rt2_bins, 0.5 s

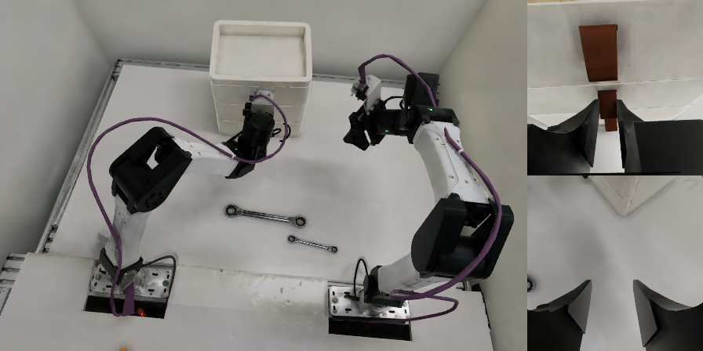R 385 -228 214, 46 63 -62, 82 -57 3, 49. L 474 19 139, 98 1 -19, 2 -100 0, 18. Camera -123 -25 896, 46 2 -89, 8 -100 2

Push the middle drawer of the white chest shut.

0 77 157 103 146 114 157 120 129 128 128 129 127 129 139
